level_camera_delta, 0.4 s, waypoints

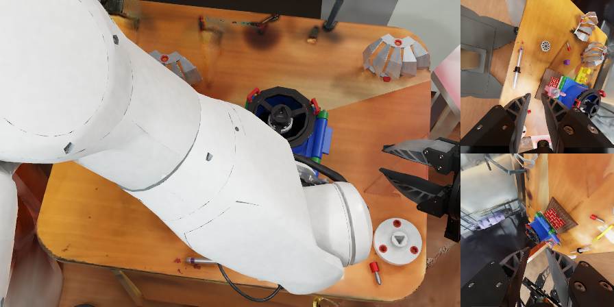R 197 731 296, -76 42 50, 3 79 -61, 30. L 49 780 240, -8 93 35, -15 -36 92, 20. Camera 924, 0 92 39, 100 0 0

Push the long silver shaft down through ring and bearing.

R499500499500500500501 L497598455516514516499
